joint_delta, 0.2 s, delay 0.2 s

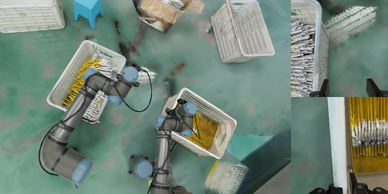R joints -91 -76 -109 -85 93 22, 385 -405 284, 0 3 -100, -38 -92 -3, 13. L joints -111 -99 -70 -89 93 -8, 524 -51 425, 22 -5 -97, -22 -98 0, 59. Camera 142 21 1503, 27 -18 -95, 13 -97 22

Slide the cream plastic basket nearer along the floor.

R511501492507495511488 L500500500500500500499
